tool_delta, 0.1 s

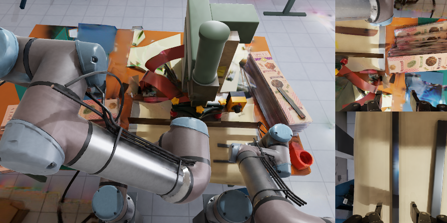R 444 1005 357, 0 100 0, 4 0 100, 48. L -267 482 388, -1 88 47, -100 -1 0, 48. Camera 1043, 1 84 54, 100 -1 0

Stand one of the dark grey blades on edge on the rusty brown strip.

R511500509500500500488 L500500500500500500474
